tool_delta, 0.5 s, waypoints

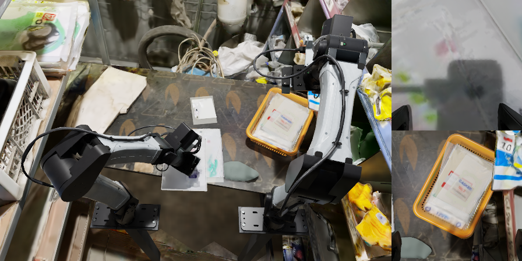R 289 571 526, 4 88 46, 100 -2 -5, 98. L -49 863 453, 22 91 35, 83 1 -56, 75. Camera 883, -1 83 56, 100 1 0

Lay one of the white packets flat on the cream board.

R500500500500500500500 L492515428552537534490
